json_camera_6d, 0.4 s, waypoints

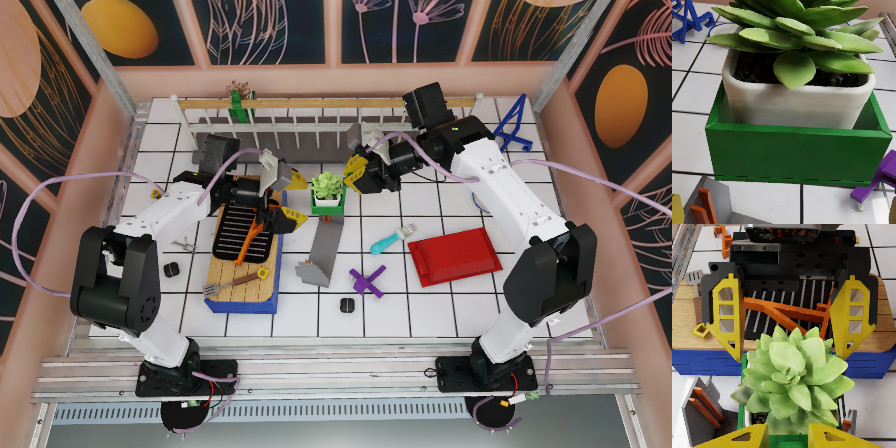R 27 -88 822, -86 27 43, -2 -87 50, 16. L -69 -46 894, 95 14 28, 4 83 -55, 73. Camera 945, 0 -48 -88
{"right": {"position": [0.027, -0.088, 0.822], "rotation": [-0.503, -0.425, -0.753, -0.018, -0.865, 0.501], "gripper": 0.016}, "left": {"position": [-0.069, -0.046, 0.894], "rotation": [0.312, -0.534, -0.786, 0.037, 0.833, -0.552], "gripper": 0.073}}

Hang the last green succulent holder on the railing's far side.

{"right": {"position": [0.049, -0.104, 0.811], "rotation": [-0.524, -0.471, -0.709, 0.094, -0.860, 0.501], "gripper": 0.000}, "left": {"position": [-0.071, -0.055, 0.873], "rotation": [0.291, -0.483, -0.826, 0.019, 0.866, -0.500], "gripper": 0.074}}
